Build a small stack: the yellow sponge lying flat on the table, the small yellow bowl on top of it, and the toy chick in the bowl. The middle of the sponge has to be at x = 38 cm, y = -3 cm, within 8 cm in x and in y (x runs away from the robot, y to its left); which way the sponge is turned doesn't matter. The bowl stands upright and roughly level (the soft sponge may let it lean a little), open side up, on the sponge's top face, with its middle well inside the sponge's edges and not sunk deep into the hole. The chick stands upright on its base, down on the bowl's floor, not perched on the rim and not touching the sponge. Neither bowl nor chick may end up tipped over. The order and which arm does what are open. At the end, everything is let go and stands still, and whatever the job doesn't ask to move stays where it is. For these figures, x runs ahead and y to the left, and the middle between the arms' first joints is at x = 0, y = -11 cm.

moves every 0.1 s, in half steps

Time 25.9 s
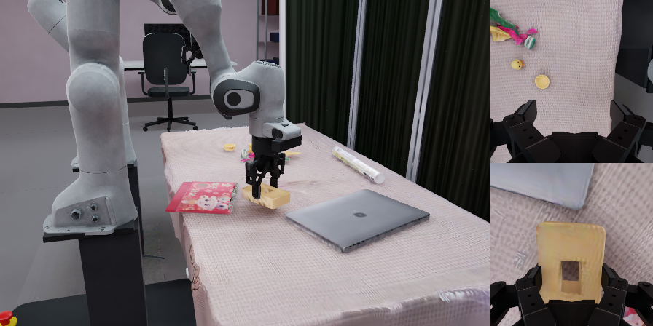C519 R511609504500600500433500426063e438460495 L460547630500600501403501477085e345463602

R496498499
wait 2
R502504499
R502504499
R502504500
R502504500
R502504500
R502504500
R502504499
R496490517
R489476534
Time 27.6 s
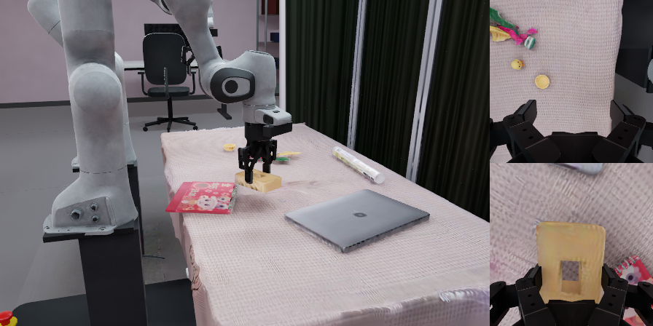C519 R506604519500600500433500426063e431458496 L460547630500600501403501477085e345463602

R465492592
R475496566
R475498566
R474500570
R472500582
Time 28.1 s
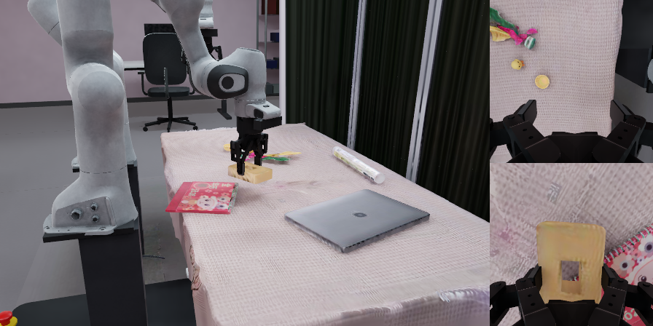C519 R501603532500600500433500426063e429457498 L460547630500600501403501477085e345463602

R479500567
R480500573
R483500578
R480500590
R488502573
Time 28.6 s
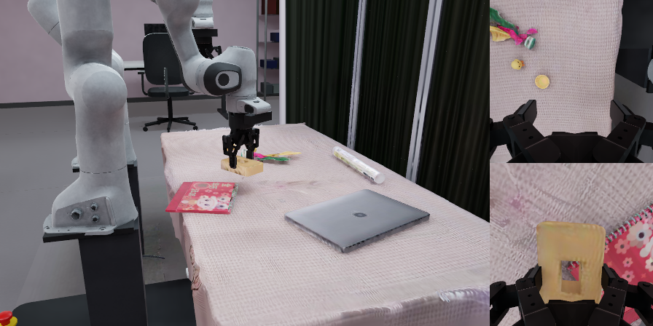C519 R496603544501600500433500426063e428457500 L460547630500600501403501477085e345463602

R487504577
R486508581
R483510593
R487512577
R486514583
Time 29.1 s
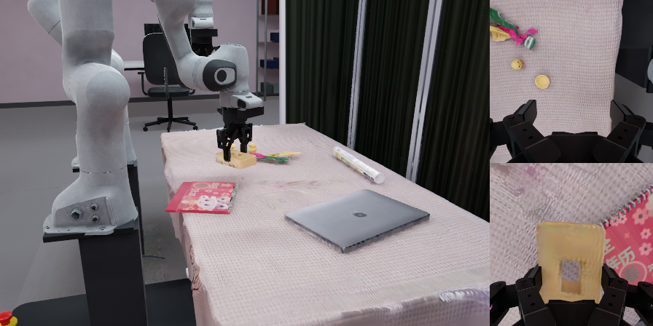C519 R490601558501600500433501426063e428458504 L460547630500600501403501477085e345463602

R485514587
R482514597
R487514579
R485514585
R484516589
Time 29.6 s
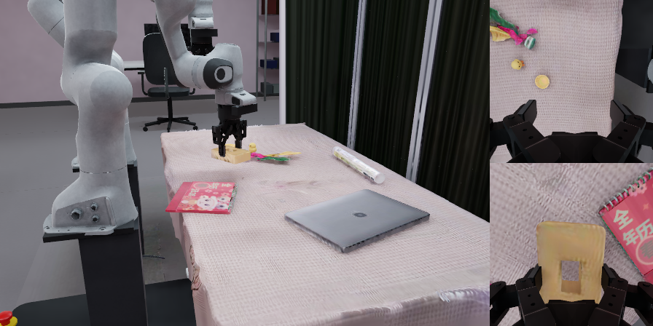C519 R486601571501600500433501426063e429459508 L460547630500600501403501477085e345463602

R479516600
R484516582
R483530584
R486538581
R487544579
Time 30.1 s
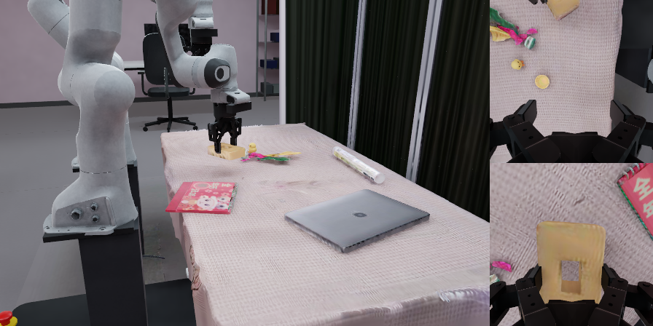C519 R482603583502600499433501426063e432461514 L460547630500600501403501477085e345463602

R490540566
R495546552
R501550539
R504552534
R504550532
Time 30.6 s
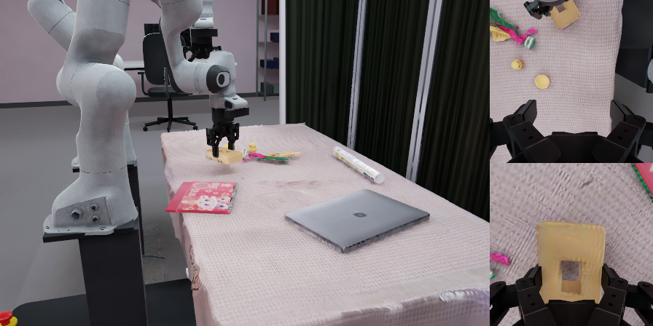C519 R480608588501600498433499426063e436464519 L460547630500600501403501477085e345463602

R504546532
R505540528
R508538527
R508536525
R511536523
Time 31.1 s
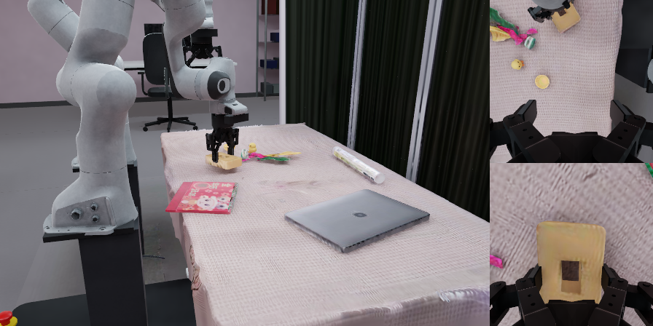C519 R479613589500600498433498426063e439467522 L460547630500600501403501477085e345463602

R509532523
R509526523
R509522523
R509518523
R509516523
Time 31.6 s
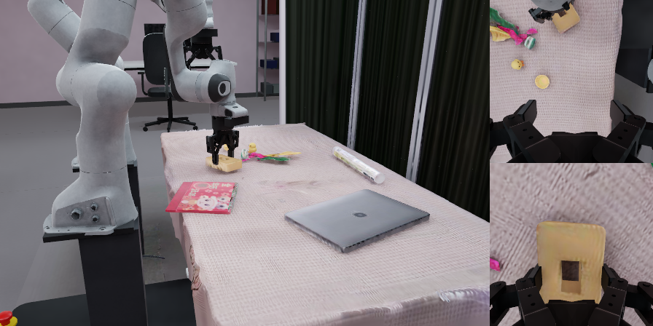C519 R479615589500600497433498426063e440468523 L460547630500600501403501477085e345463602

R509516523
R509516523
R507516520
R505512514
R502508507
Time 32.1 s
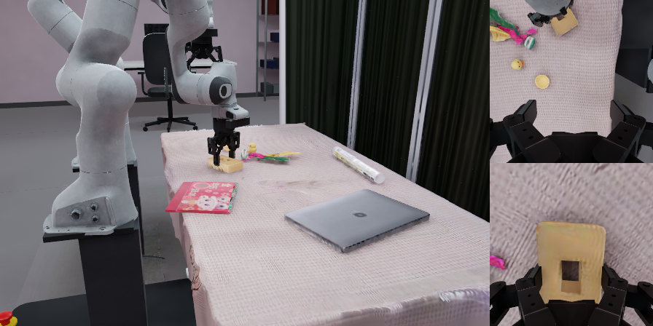C519 R480617592500600499433499426063e441469525 L460547630500600501403501477085e345463602

hold
hold
hold
hold
R500498500502500500522
R500498500502500500522
